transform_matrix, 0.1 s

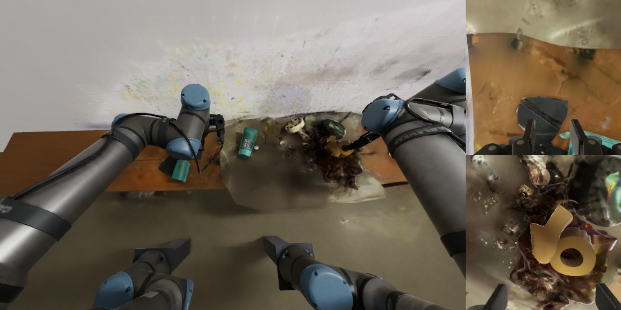R 469 -550 198, 0 2 -100, 49 -87 -1, 87. L 513 97 132, 1 12 -99, -99 -12 -3, 39. Camera 226 -33 757, 34 -2 -94, -3 -100 1
right matrix: 0.870 0.493 0.002 0.469 0.493 -0.870 0.017 -0.550 0.010 -0.014 -1.000 0.198; gripper: 0.087
left matrix: 0.118 -0.993 0.015 0.513 -0.986 -0.115 0.124 0.097 -0.121 -0.029 -0.992 0.132; gripper: 0.039

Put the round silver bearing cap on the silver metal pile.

right matrix: 0.870 0.493 0.001 0.468 0.493 -0.870 0.017 -0.550 0.009 -0.014 -1.000 0.198; gripper: 0.088
left matrix: -0.003 -1.000 0.022 0.518 -0.991 0.006 0.132 0.026 -0.132 -0.022 -0.991 0.131; gripper: 0.038
